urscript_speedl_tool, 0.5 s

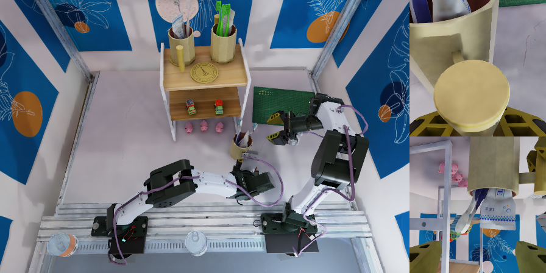R 242 785 480, -83 54 14, -17 -1 -99, 62. L 155 912 399, 12 52 85, 98 5 -17, 19. Camera 960, -1 87 50, 100 1 0

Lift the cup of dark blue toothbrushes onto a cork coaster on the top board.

speedl(in_tool([0.000, 0.000, 0.000, 0.00, 0.00, 0.00]), a=5) # right
rq_move(86) # right
speedl(in_tool([-0.010, 0.001, 0.004, 0.01, -0.02, 0.02]), a=5) # left
rq_move(255) # left
